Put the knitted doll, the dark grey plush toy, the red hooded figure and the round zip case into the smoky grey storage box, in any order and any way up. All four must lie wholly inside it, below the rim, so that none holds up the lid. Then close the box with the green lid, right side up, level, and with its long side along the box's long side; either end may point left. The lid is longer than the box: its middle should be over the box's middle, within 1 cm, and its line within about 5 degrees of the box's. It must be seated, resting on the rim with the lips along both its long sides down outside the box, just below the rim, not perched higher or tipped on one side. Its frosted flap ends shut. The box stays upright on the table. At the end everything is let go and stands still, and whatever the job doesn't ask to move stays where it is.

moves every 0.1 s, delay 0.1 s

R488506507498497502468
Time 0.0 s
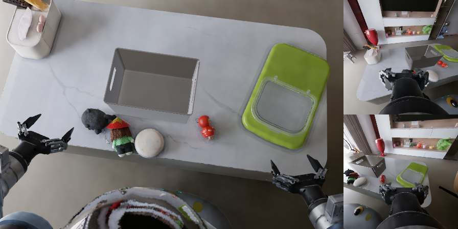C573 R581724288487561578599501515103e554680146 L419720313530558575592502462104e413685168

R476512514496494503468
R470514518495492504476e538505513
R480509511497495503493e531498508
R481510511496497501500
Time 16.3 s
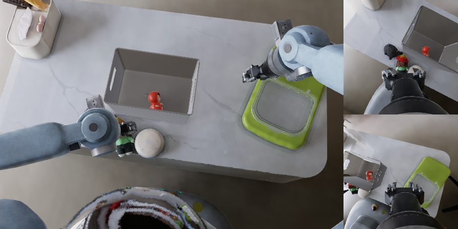C573 R559724345489598518598508518054e605596268 L457748308498598520595496530091e371671270

R502498502e496494501 Le500491509
R501498502e496494501 L498500502
R501498502
R502499501
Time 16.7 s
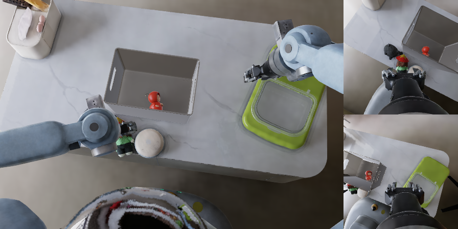C573 R561724345489598518598508518054e604595268 L456748308498598520595496530091e371669272

hold
hold
hold
hold
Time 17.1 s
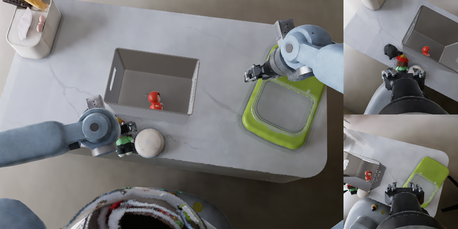C573 R561724345489598518598508517054e604595268 L456749308498598520595496530091e371669272

hold
hold
L499515504
L498529507
L496532505
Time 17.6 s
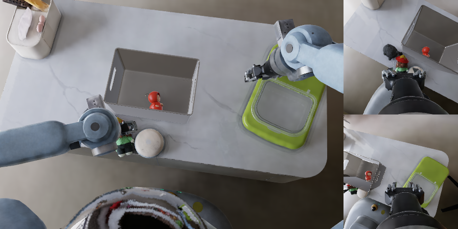C573 R561724345489598518598508517054e604594268 L456752310498598520595495531091e371669272

L497529504e504502505
L499529504e505502507
L498526505
L499523504
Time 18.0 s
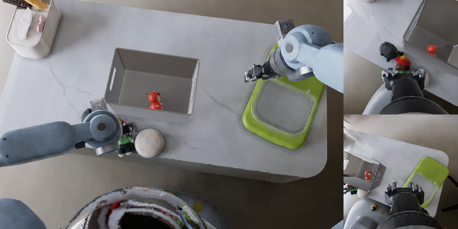C573 R561724345489598518598508517054e604594268 L456764312498598520595496531091e372671273

L499514502500500501460
L500506499500500501460
L501501499500500500460
L501500499500501500460
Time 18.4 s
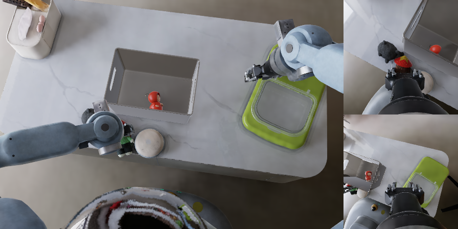C573 R561724345489598518598508517054e604594268 L455768313497598520595496531058e373672273

L501500499500501500460
L501500499500500500460
L501500499500500500460
L501500499500500500460
